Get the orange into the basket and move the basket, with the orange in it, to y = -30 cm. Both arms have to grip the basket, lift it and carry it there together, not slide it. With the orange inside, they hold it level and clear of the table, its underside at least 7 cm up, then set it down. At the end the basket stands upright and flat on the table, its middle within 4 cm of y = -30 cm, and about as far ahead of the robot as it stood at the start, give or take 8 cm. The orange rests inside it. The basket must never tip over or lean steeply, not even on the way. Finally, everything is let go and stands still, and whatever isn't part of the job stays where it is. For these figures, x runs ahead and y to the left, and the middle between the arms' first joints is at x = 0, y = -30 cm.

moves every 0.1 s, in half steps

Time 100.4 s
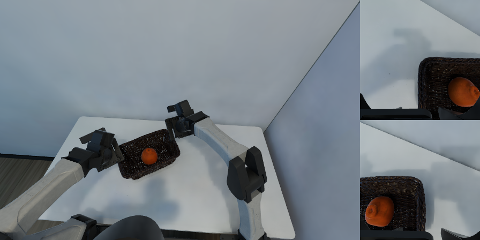C550 R497671369463581546588516544064 L429671335484580558588484545062

R488544511 L501546513
R486564510 L499566509493500503500
R489580502492500494500 L496574499488500504500
R493588500490500493500 L494562498489500502500
R495580497488500492500 L492544497492500502500
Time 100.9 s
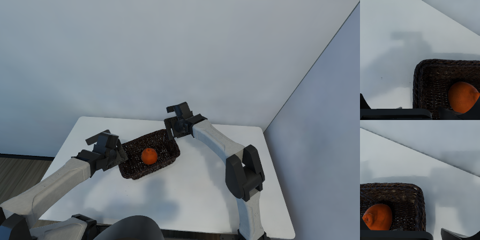C550 R494675372461578549588516545064 L431679339485579559588483545062

R496574495488500492500 L495540497492502502500
R495566497492500494500 L493538496492502502500
R492562497492500494500 L493538493492502502500
R495564494490500493500 L493538493492502502500
R495566494490500493500 L493536493492502502500
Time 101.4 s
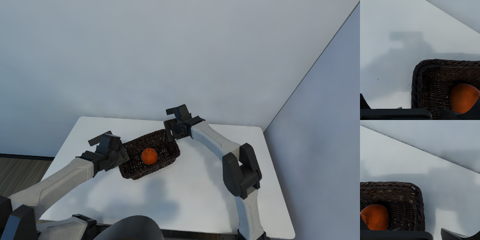C550 R494680373461579548588516545064 L431683341485579560588483545062

R492564494492500494500 L493536493491502503500
R493562493492500494500 L492536490492502502500
R495558489490500493500 L492530490492502502500
R496554488490500493500 L492524487492502502500
R496550488490500493500 L493520488492502502500
